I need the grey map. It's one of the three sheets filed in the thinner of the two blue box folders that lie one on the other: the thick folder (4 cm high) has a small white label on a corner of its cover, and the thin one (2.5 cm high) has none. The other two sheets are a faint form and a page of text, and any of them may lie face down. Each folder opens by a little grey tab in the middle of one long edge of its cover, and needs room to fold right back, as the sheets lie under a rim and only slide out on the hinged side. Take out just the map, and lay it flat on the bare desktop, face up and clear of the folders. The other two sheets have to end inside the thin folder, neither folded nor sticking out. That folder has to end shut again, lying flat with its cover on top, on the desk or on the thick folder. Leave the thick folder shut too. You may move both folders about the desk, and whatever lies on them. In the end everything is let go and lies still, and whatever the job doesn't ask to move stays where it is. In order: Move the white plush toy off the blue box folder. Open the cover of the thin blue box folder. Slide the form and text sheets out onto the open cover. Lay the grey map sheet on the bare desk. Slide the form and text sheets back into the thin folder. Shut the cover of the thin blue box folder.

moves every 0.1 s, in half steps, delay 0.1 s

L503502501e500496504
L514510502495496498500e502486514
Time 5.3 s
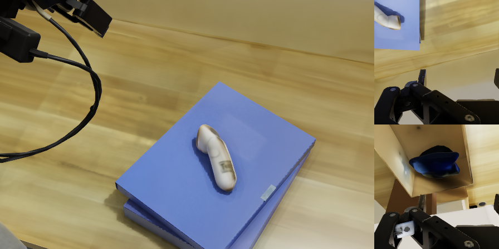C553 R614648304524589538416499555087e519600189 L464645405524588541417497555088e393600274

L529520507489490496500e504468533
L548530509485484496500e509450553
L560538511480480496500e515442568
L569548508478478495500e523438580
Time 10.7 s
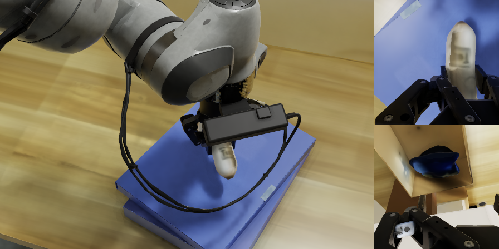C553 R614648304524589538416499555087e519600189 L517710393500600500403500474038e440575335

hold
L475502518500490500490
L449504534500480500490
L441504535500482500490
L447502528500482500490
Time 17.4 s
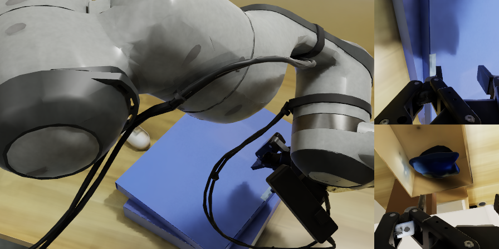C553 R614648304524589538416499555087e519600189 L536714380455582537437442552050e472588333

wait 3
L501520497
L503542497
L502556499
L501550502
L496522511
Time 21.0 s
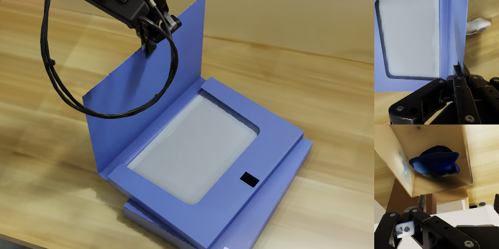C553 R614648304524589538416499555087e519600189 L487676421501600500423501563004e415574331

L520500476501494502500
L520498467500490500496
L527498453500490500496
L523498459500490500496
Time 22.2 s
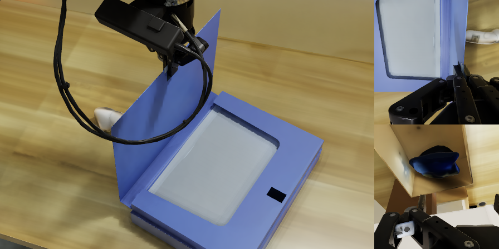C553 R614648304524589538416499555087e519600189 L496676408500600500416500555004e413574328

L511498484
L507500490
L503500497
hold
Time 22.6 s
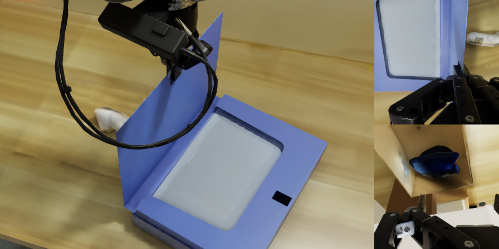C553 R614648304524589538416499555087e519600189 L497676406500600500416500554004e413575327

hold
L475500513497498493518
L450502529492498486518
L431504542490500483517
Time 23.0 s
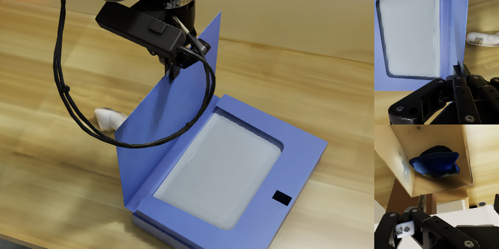C553 R614648304524589538416499555087e519600189 L493676409504600497415505553014e411575327

L456504524492502488508
L470512520492502488521
L461520526488502483521
L439526540485500476518
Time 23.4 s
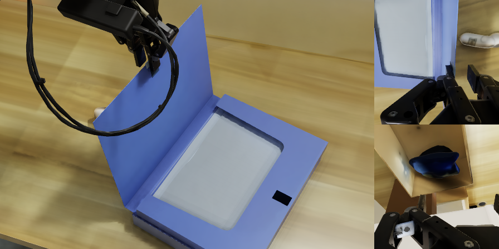C553 R614648304524589538416499555087e519600189 L485677413513599492416515553029e407576327

L441530535486500478516
L455534531487502482507
L457540532487502482506
L472526526492500486500
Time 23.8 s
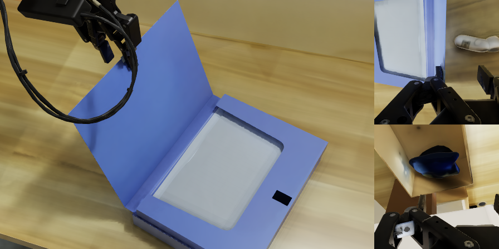C553 R614648304524589538416499555087e519600189 L472685421529594481421535550050e406576332

L471528519493500490500
L470536522494502492500
L455552531493502490500
L470534522495500494500
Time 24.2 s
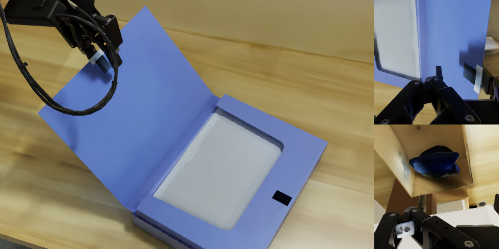C553 R614648304524589538416499555087e519600189 L464693426536590477424543548050e413576338

L479534516
L475546518498502496500
L464562523
L475564522
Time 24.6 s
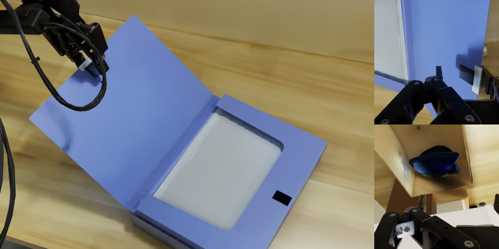C553 R614648304524589538416499555087e519600189 L459700429538589476424545548050e426576344

L482562519
L481554515
L481550515
L487552515500500500500
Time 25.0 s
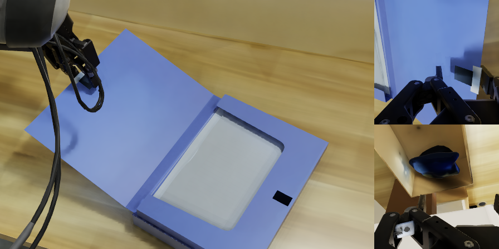C553 R614648304524589538416499555087e519600189 L454713432538589476425545548050e450582354

L488558512502500504500
L490552511
L485532515503500503500
L474522520
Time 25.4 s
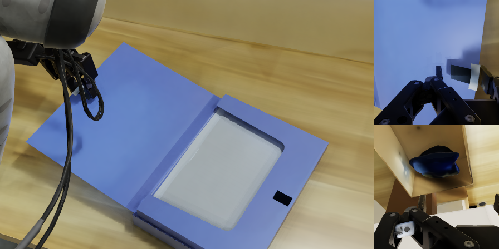C553 R614648304524589538416499555087e519600189 L450724435536590477423543548050e456588361

L470500522502502505500
L471486519502502505500
L489452509504502509500
L502428499507500510500
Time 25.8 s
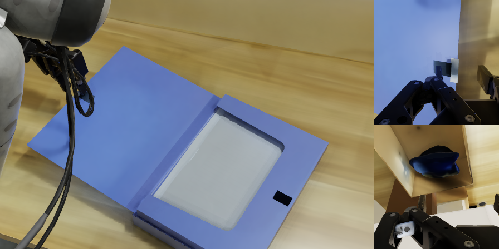C553 R614648304524589538416499555087e519600189 L445723439533592479422539550050e456589362

L509446491505500506500
L500484491
L492510497
L503504503
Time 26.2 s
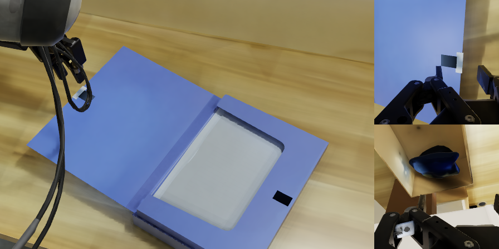C553 R614648304524589538416499555087e519600189 L445715438529594482421534550050e451584355

L504498500
hold
hold
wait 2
L524490485506500513486
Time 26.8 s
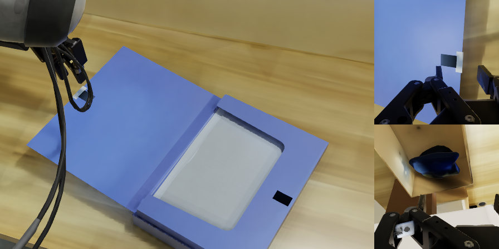C553 R614648304524589538416499555087e519600189 L446715438529594482421535551050e451583355

L546482471512500523485
L552484470513500520488
L542496466509498511492
L530496473507498510494
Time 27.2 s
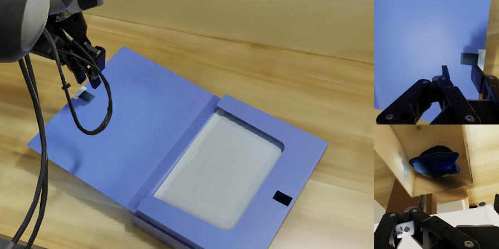C553 R614648304524589538416499555087e519600189 L454713433517598489417521552034e444578344

L540498476505500506495
L532502479506500508500
L538502477505500506500
L561506464505500506500
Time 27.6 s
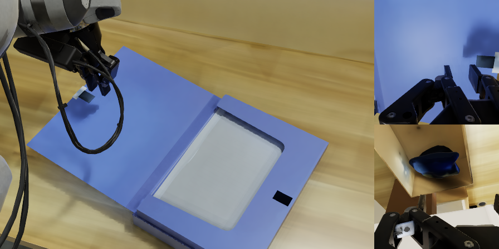C553 R614648304524589538416499555087e519600189 L463713427513599492417515554029e443577339

L557510466505498506500
L548508470504498505500
L551508468504500505500
L556508468504500505500
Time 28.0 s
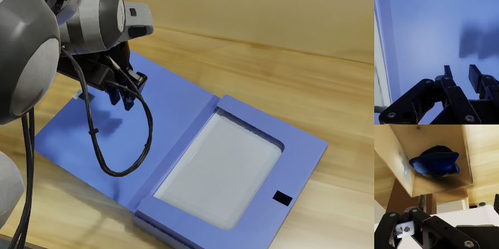C553 R614648304524589538416499555087e519600189 L473715421510599494416512554029e452578332

L555510467505500506500
L555510467504498505500
L554508469504498505500
L554508469504500505494
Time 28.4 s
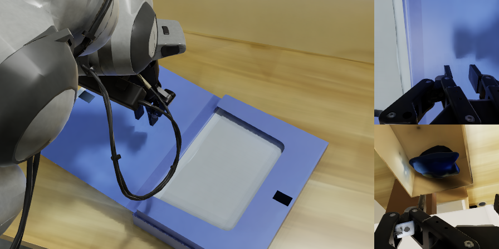C553 R614648304524589538416499555087e519600189 L485717413506600496416507554029e456579326

L554508469504500505494
L550508471504500505500
L530506484
L524504489
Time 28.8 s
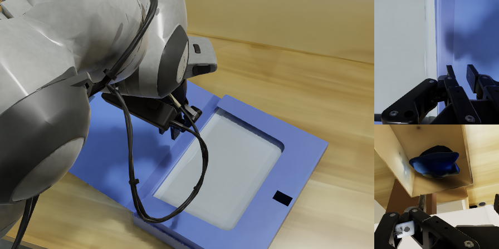C553 R614648304524589538416499555087e519600189 L496719406502600498416503554023e460581321

L524502489501498502500
L530504484
L525504487
L516502493503500501500
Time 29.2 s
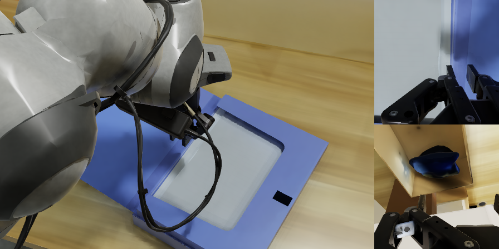C553 R614648304524589538416499555087e519600189 L500719404502600498416502554023e462581319

L514502496
L513502494
L513502494502500504500
L514500496
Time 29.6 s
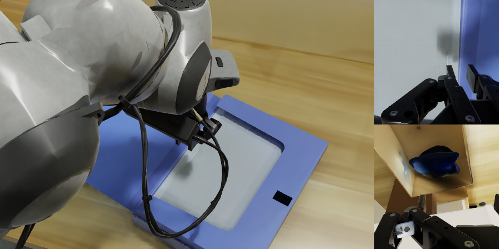C553 R614648304524589538416499555087e519600189 L503720402501600499416501554023e463582318

L512502497
L506502499
hold
hold
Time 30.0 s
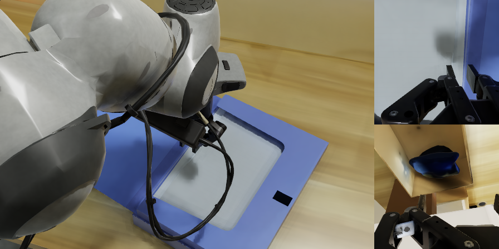C553 R614648304524589538416499555087e519600189 L504720401500600499416500554023e464583317

hold
hold
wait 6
L500506500
L502512499
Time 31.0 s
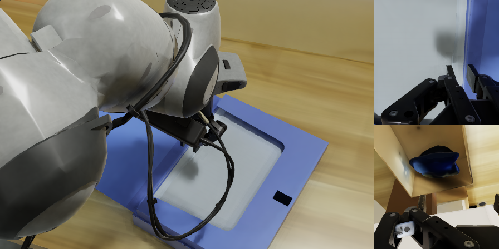C553 R614648304524589538416499555087e519600189 L504720401500600500416500554023e465583317

L502514499
L504514500
L504514500
L503516501
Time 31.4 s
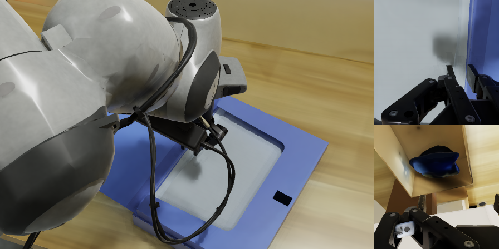C553 R614648304524589538416499555087e519600189 L505723401500600500416500554023e466583318

L502514499
L503514501
L503508501
L503508501
